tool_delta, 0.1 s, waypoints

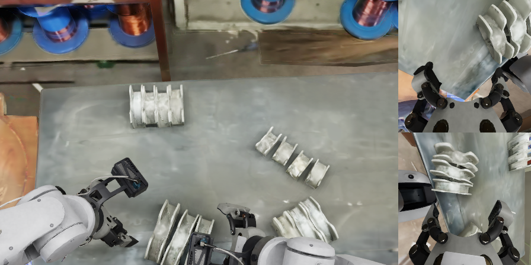R 40 985 133, -52 79 34, 16 -30 94, 121. L -168 1000 175, 24 95 21, 62 2 -78, 120. Camera 1081, 0 94 33, 100 0 0

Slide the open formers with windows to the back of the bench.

R491493536497496506501 L496514536501501500501
